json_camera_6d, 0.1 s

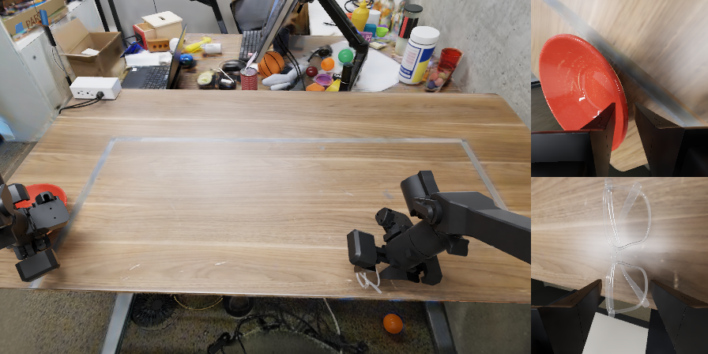R 210 189 658, -38 57 73, 92 29 25, 54. L -486 125 700, -29 28 92, 48 87 -12, 20. Camera 641, 0 -68 -73
{"right": {"position": [0.210, 0.189, 0.658], "rotation": [0.074, -0.770, 0.634, 0.922, 0.295, 0.251], "gripper": 0.054}, "left": {"position": [-0.486, 0.125, 0.700], "rotation": [0.828, -0.408, 0.385, 0.482, 0.868, -0.117], "gripper": 0.020}}

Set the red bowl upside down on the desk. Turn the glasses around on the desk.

{"right": {"position": [0.210, 0.191, 0.659], "rotation": [0.073, -0.768, 0.636, 0.923, 0.294, 0.249], "gripper": 0.039}, "left": {"position": [-0.487, 0.126, 0.702], "rotation": [0.828, -0.407, 0.385, 0.482, 0.868, -0.120], "gripper": 0.003}}
